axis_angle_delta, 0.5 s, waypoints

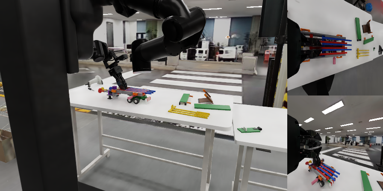R 351 -152 309, 90 43 -7, -5 -6 -100, 26. L 471 16 83, -4 -51 -86, -100 9 0, 10. Camera -728 -628 412, 89 37 -27, 39 -92 0

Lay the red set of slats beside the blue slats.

right position: 0.0 0.0 0.0; rotation: -0.90 -0.12 -0.42 0.8; gripper: 2.7
left position: 0.0 0.0 0.0; rotation: 0.12 -0.28 -0.95 0.2; gripper: 2.5
